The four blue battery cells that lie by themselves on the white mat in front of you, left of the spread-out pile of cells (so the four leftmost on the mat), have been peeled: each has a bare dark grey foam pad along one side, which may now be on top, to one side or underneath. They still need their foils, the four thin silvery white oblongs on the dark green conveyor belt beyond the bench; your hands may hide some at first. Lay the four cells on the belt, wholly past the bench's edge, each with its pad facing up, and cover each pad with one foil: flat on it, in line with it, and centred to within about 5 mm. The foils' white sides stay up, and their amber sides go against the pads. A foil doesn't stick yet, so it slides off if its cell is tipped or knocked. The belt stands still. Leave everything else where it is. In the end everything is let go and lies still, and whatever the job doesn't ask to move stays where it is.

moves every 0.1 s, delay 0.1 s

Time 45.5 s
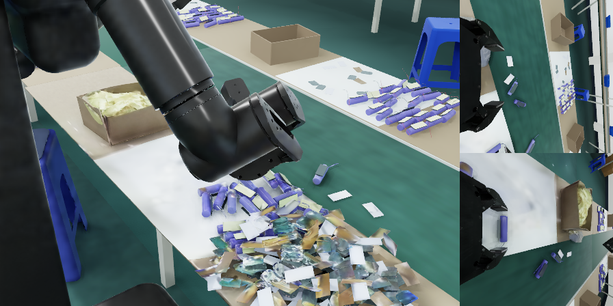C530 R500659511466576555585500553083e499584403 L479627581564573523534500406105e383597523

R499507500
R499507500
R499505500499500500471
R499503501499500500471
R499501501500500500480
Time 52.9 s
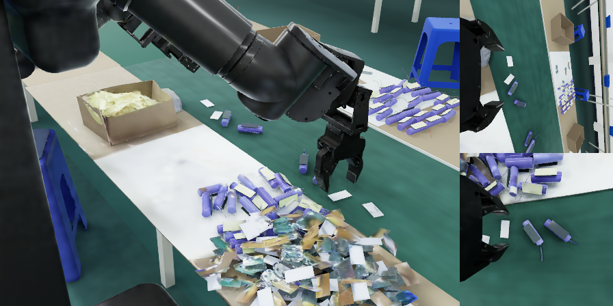C530 R560660486502600497589500547067e518570423 L479627581564573523534500406105e383597523

R503501492503505502500
R502500495501503501500
R501500498
hold
hold
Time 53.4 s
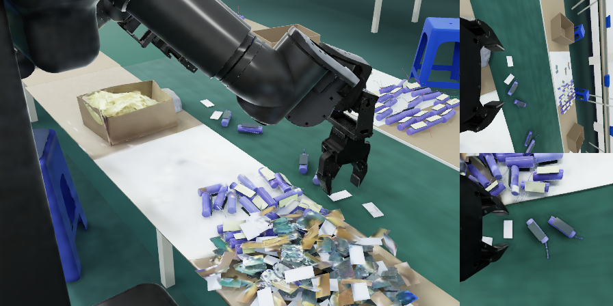C530 R561660484500600500591500542067e517570420 L479627581564573523534500406105e383597523

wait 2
R501504499
R501508499
R500509499
R499508499
R499506499
R499506500
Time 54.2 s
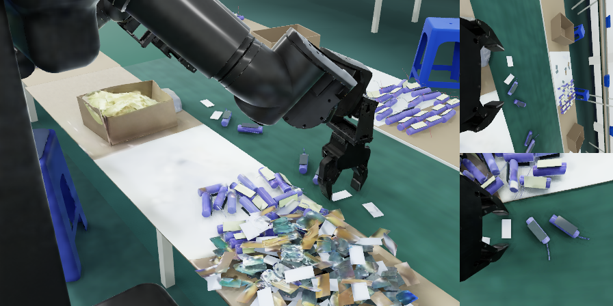C530 R561663483501600499591500542067e517571422 L479627581564573523534500406105e383597523

R499507500
R499505500
R499502500
R499501500501500501473
R499501500501500501473
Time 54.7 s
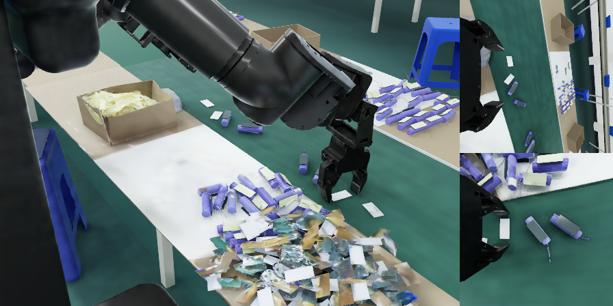C530 R561665484501600500591500542063e516572423 L479627581564573523534500406105e383597523

R499501499500500500482
R498501498500501501494
R498500499500500501494
R498501499500500500494
R499500499500500500504
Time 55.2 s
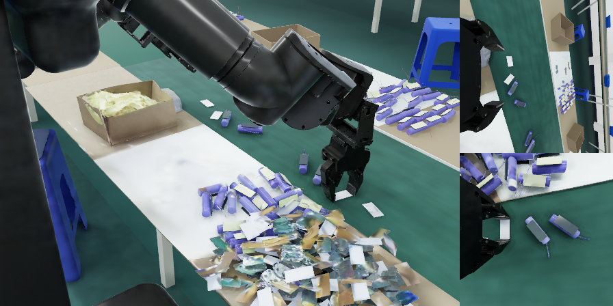C530 R561664484500600500591500542047e516572422 L479627581564573523534500406105e383597523

R499499498
R500499498
hold
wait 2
R500489499500494500500
R500478500500488500500
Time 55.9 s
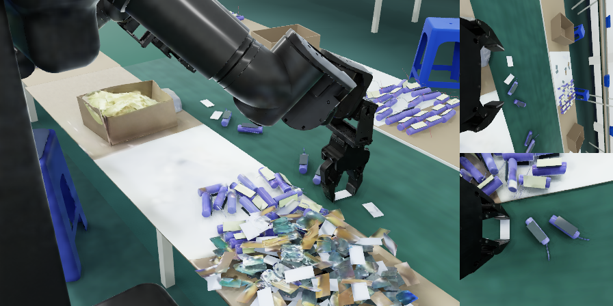C530 R560664483500600500590500543047e517571421 L479627581564573523534500406105e383597523

R500478509500485499500
R497484518500483499500
R492491526500482500500
R491494529501483500500
R495496519501490500500
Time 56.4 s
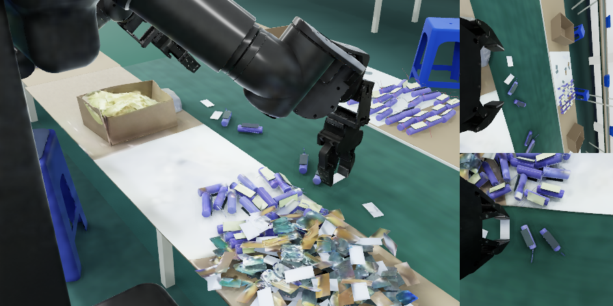C530 R557656490499600500574501567047e520567421 L479627581564573523534500406105e383597523

R497497515500491499500
R496497517500489499500
R494497519500489500500
R498497512500494500500
R499499509500493500500
